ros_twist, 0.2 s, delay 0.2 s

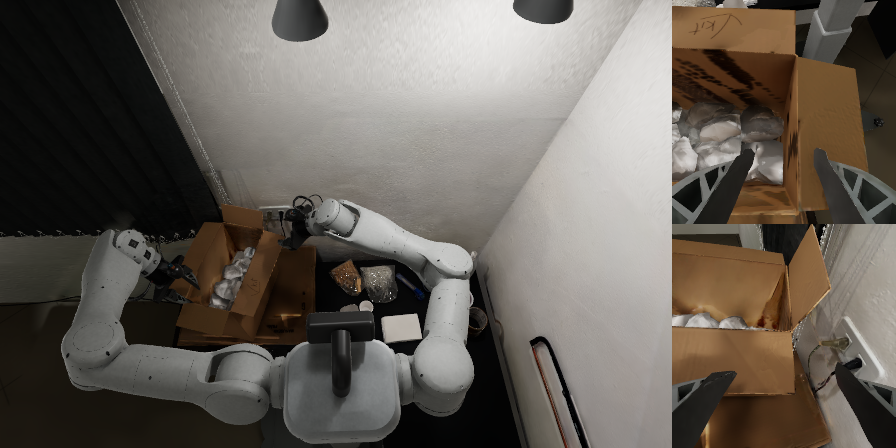R 496 174 398, 29 68 -67, 95 -30 11, 82. L 297 433 374, -17 -46 -87, -97 23 6, 50. Camera -140 -7 1421, 54 1 -84, -2 -100 -3

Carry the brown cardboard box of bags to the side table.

right_twist: {linear: {x: 0.037, y: 0.078, z: -0.007}, angular: {x: 0.12, y: -0.03, z: 0.09}}
right_gripper: {position: 0.082}
left_twist: {linear: {x: -0.031, y: 0.005, z: 0.005}, angular: {x: -0.01, y: -0.02, z: -0.01}}
left_gripper: {position: 0.049}
